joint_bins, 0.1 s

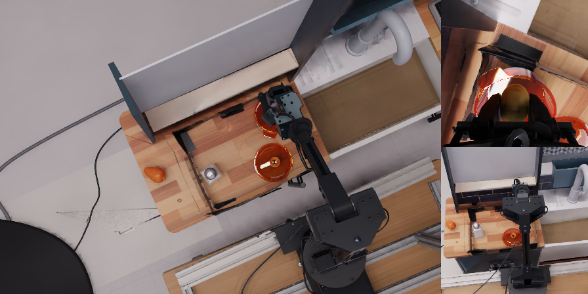R joints -2 15 25 4 48 -118, 312 -8 36, 1 0 -100, -91 -42 -1, 30. Camera 222 154 1029, 6 -3 -100, -37 -93 0

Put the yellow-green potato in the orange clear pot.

128 128 128 128 128 129 95
